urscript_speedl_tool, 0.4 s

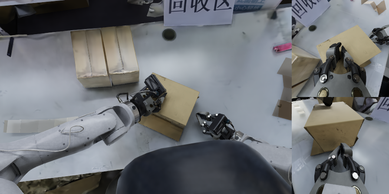R 200 914 141, -75 25 61, 63 0 78, 0. L 62 834 205, 70 49 52, 59 1 -81, 0. Camera 969, 0 97 23, 100 0 0

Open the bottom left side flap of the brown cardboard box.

speedl(in_tool([0.004, 0.054, 0.022, 0.00, 0.00, 0.00]), a=5) # right
rq_move(255) # right
speedl(in_tool([0.000, 0.000, 0.000, 0.00, 0.00, 0.00]), a=5) # left
rq_move(255) # left
